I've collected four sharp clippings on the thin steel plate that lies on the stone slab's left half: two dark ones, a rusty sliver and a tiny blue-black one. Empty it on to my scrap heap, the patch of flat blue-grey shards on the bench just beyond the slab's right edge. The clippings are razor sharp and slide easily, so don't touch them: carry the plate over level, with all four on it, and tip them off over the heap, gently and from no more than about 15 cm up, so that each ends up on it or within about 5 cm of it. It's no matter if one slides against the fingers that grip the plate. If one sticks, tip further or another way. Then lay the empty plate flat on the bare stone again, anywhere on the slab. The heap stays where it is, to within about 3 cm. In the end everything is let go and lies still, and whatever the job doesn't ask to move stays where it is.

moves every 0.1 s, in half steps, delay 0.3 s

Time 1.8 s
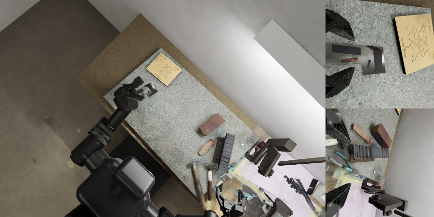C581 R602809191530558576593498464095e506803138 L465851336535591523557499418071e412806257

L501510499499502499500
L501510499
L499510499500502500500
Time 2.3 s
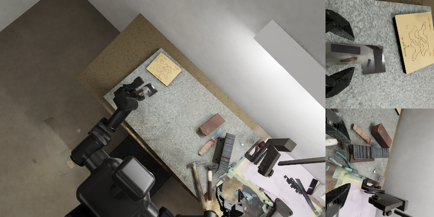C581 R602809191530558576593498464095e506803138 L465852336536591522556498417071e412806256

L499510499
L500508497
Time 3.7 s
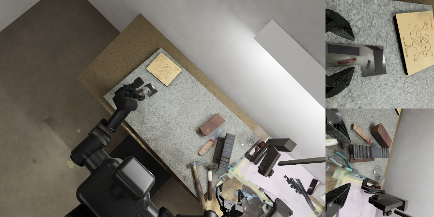C581 R602809191530558576593498464095e506803138 L466855337536590523556499417070e412806255

L501500496500500500478
L501500496497502500483
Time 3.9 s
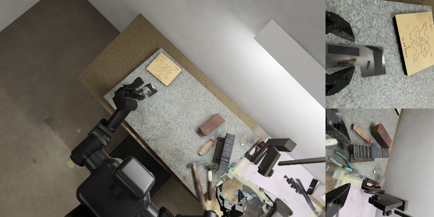C581 R602809191530558576593498464095e506803138 L466855337536590524556499417065e412806255

L501482496497502500483
L500464497500500500483
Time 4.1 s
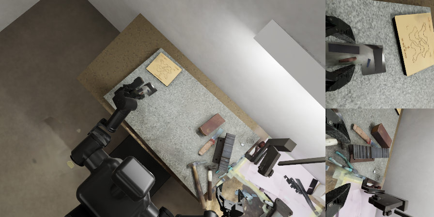C581 R602809191530558576593498464095e506803138 L465854338536590524556500417058e412806255

L503468506
L506482508
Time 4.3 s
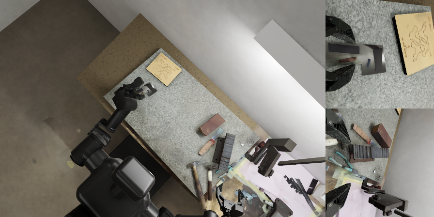C581 R602809191530558576593498464095e506803138 L465854337536590523556498417058e411806256

L501492504
L501492504
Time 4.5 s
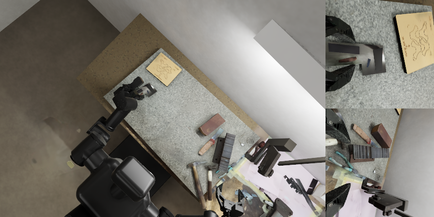C581 R602809191530558576593498464095e506803138 L465852336536591522556498417058e410806257

L501494504
L500494506
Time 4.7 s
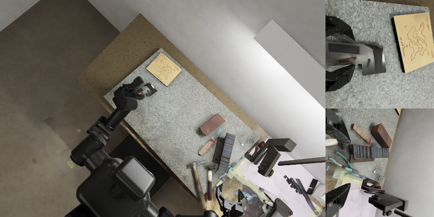C581 R602809191530558576593498464095e506803138 L466851336536590523556498417058e410805258

L501494504
L500496503
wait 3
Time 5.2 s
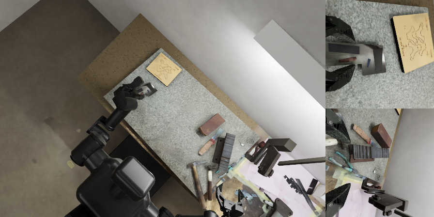C581 R602809191530558576593498464095e506803138 L466850336536590523556499417058e410805258

L506500494500504500490
L513500487500508500490
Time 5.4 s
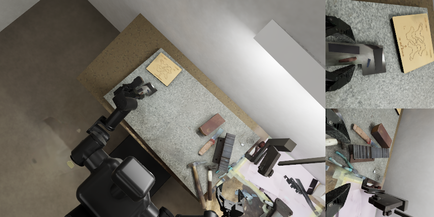C581 R602809191530558576593498464095e506803138 L466850336536590523556499417058e410805258

Re500490469 L529500467499518501490
Re499486460 L543502453499526501490
R497504494 L553502443500534500490
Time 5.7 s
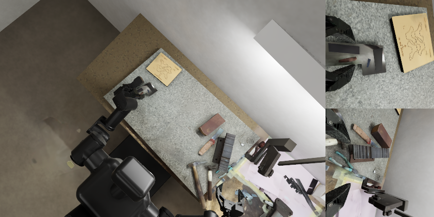C581 R602809191530558576593498464095e506803138 L466850336537590523555499416058e409805258

L556502434500536500490
L559504431499538501490
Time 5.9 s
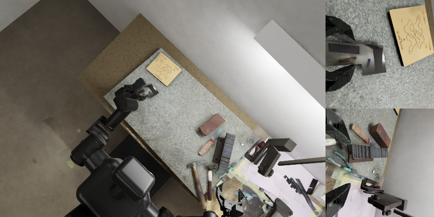C581 R602809192531557576593498464095e506802136 L470850333538590520548499413058e409805258

Re502488469 L560504430499538501490
Re501486465 L560502433499538501490
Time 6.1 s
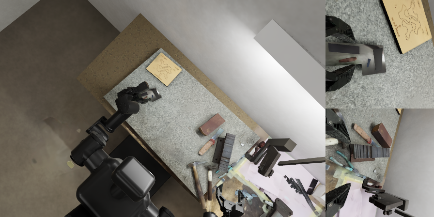C581 R602810191530558575593497464095e506801134 L475850327540590516538499407058e408805257

R500502494 L563500433499538499490e495494523
L560500436500538500490e496492530
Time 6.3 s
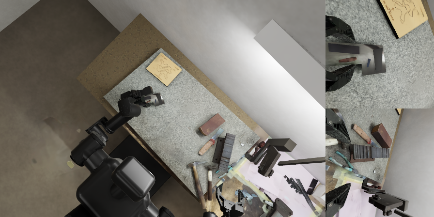C581 R602809191530558576593498464095e506801133 L481850320541590510525499403058e408805257

L557498436501538501490
L561498434500538500490
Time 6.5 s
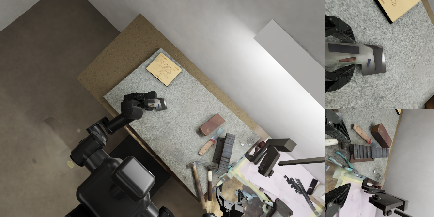C581 R602809191530558575593497464095e506800131 L487850313542591504512499401058e407805258

Re503490477 L560502433499538501490
Re501488476 L559502434499538501490e520490537
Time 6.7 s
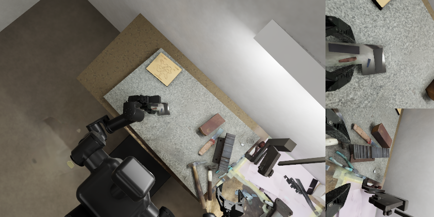C581 R602809191530558575593498464095e506800131 L493850307542591499498499400058e407804261

L561500434499538501490e525486541
L559500440501538501490
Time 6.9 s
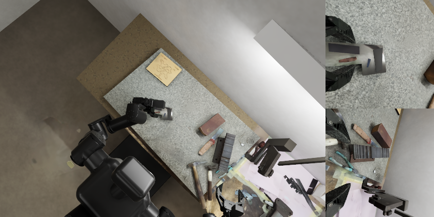C581 R602809191530558576593498464095e507799130 L499850301542591493485499401058e409804263

L561500437500538500490
L560500433499538499490
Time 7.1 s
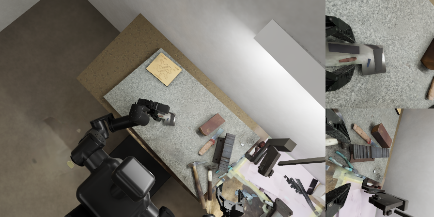C581 R602809191530558575593498464095e507799128 L505850294540591486472498404058e411803266

L561498431499536499490e546484531
Re501490482 L560500436499534501490e550480535
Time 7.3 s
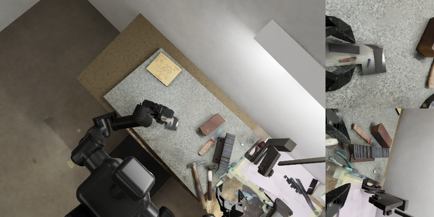C581 R602809191530558575593498464095e507799128 L511850288537591482459499409058e415802269

Re503490480 L554502444501536501490
R493502504496496499500 L546508456500528500490
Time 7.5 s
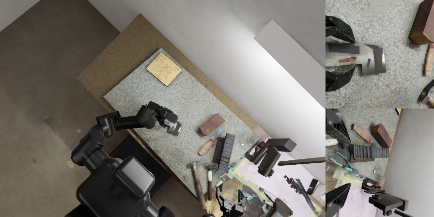C581 R602809191530558576593498464095e507798127 L517850281535591476447498415058e419801270

R486502514496494499500 L533516463499520501490
R467504537490486499500 L517520480500510500490
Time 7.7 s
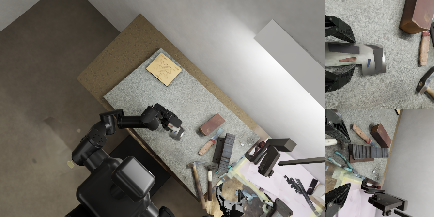C581 R602809191530558576593498464095e507798126 L522850275531591472437498422058e424800273

R453506552484478499500 L508520489e503492511
R439506566480472497500 L501516493e499492516
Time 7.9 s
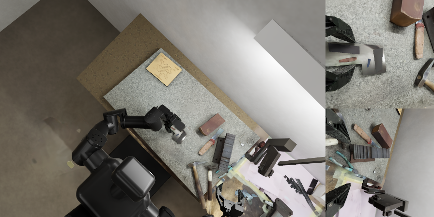C581 R601809192530559575594497466095e507797125 L526852271529591470430498429058e428799274

R433510569477470497500 L497510500
R427510574477468497500 L499506501499500501509
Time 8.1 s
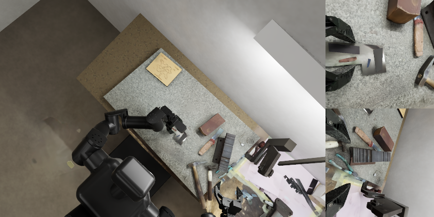C581 R598810196526562574595495471095e508796124 L528853269528591469428499430058e429799274

R429508573479468496500 L499504499
R430506574479466496500 L497504497499498501514
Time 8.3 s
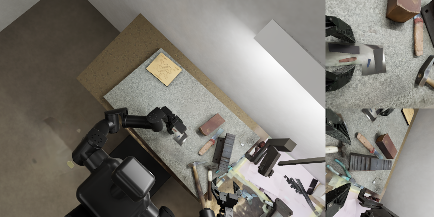C581 R592811202520567571598492480095e512794121 L528854269528591469428499431058e429798276

R432506573479468496500 L497504497499498501510
R433506574477468495500 L497494497499500501510e502492513
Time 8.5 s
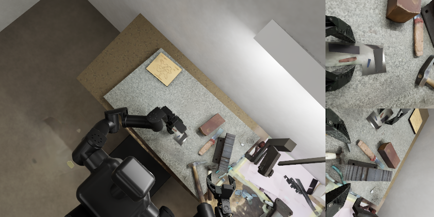C581 R585812209513573567599491491095e518791120 L528854269528591469428499431058e429798276

R433508574477468495500 L499484499499500501505e503490517
R437516573477468495500 L492462511501498499508
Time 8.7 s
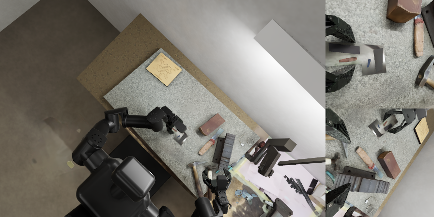C581 R578813216506578563599490503095e526788120 L528854269528591469428499430063e429798276

R437522573479468493500 L482448516500498497507
R439534572480472495492 L462448536499492496507
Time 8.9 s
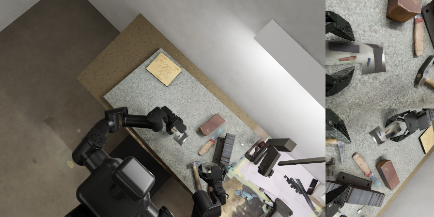C581 R570814223500582557598490514095e536784124 L528854269528591468428498430069e429797277

R437542573480472495492 L444452552499488496500
R437546576480472495489 L426460562496486496500
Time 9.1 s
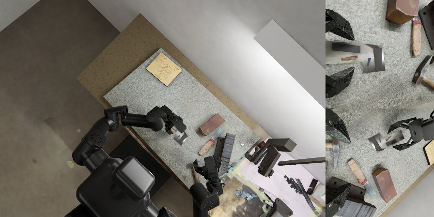C581 R563816231495587550596490526095e545781130 L526849270528590468428498430073e428796279

R436546577482474496492 L422464566496486493500e408480525
R435548576482474496491e510500619 L419466569496484493500e404476521
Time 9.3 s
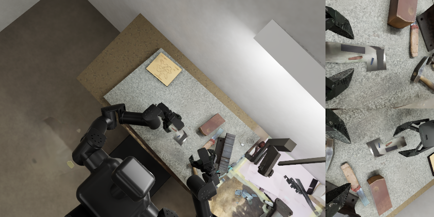C581 R557820237492590543593491536092e552778139 L523844274531590469431499428077e423795281

R432550573482474496493e496502619 L417466570497484494500
R426554573480472497491 L417466570497484494500
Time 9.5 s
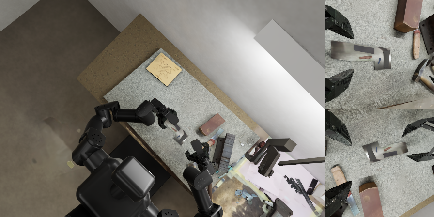C581 R550825245490593535589492545086e556777150 L515840280534589469434499425078e415794284

R430552572480474497493 L417468570497484494500
R441558563484478499493 L417468570496484493500
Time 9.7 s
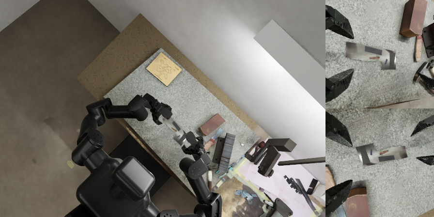C581 R544830252489595528584494553081e556777162 L507836287538587469438500422078e406791285

R448564553487482499495 L417468570494484494500
R464568532492492500500 L424472566496486496500e436472491
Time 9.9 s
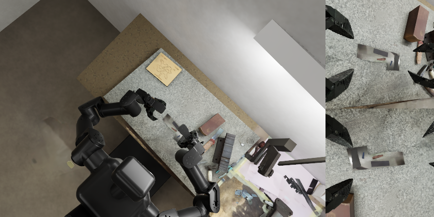C581 R537835259487597520579497562076e555777174 L499832294542586470442500419078e397789285

R472566520494496500500e456534522 L431476559497486497500e445474491
R483552506e466532506 L451486542499490499500
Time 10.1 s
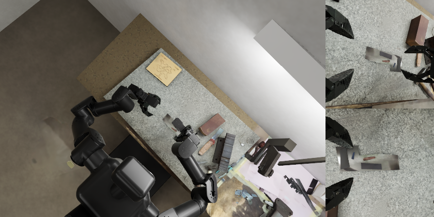C581 R531841266487598515574500568072e552777183 L492828301546584471446500416078e390787284

R482540496496502504500 L469492523499494499500
R493522496 L485498507
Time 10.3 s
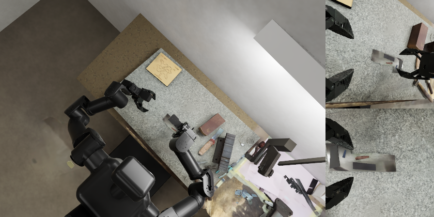C581 R529846270488598513571500570071e548779187 L485825307549583472450500414078e384785283

R497512494 L494502503
R497506497 L499504499
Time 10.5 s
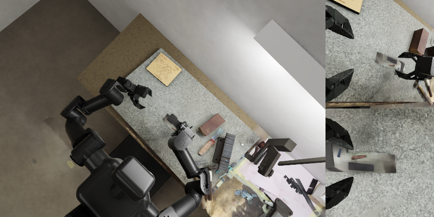C581 R527851270488599511571501570071e545782188 L481823311550582473452501412078e381783282

R496506496
R496508496
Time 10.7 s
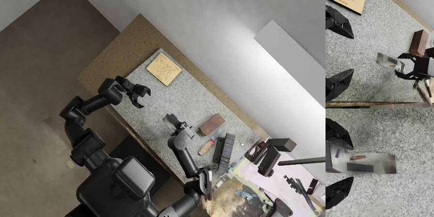C581 R527852270487599511571501570071e545782188 L480823312551582474453501412078e380783281

R499508496
R499506496
R500504497
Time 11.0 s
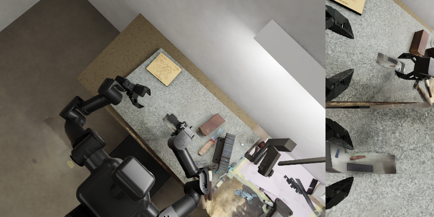C581 R527852270487599511572501570071e544782188 L479823312551582474453501412078e380783281

hold
hold
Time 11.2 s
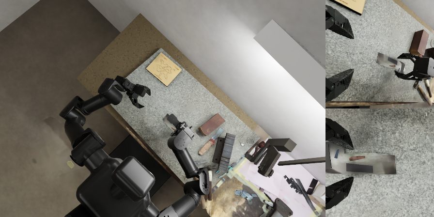C581 R527852270487599511572502570071e544782188 L479823312551582474453500412078e380783281

hold
hold
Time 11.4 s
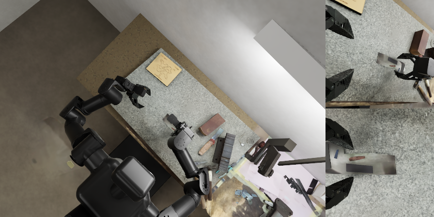C581 R526853270487599511572502570071e544783188 L479823312551582473453500412078e380783281

R503504497
R503506497
R504508496
R503510497
R501510499
R499508499
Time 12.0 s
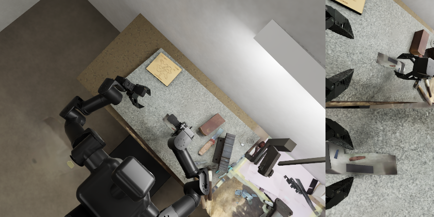C581 R527853270487599511572502570071e544783188 L479823312550582473453500412078e380783281

R499508499
R500510500
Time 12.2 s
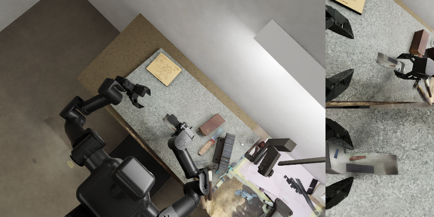C581 R527854270487599511572502570071e544783187 L479823312550582473453500412078e380783281

R499508501
R500500500
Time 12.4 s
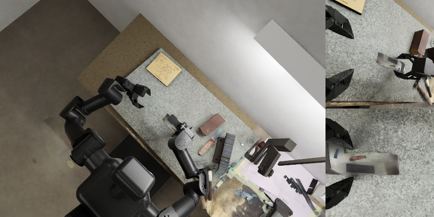C581 R527855269487599511572502569071e544784187 L479823312550582473453500412078e380783281

R500500500
hold
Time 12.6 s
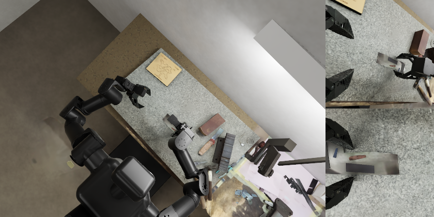C581 R528856270487599511572502569071e544784187 L479823312550582473453500412078e380783281

hold
R499498499500500500492
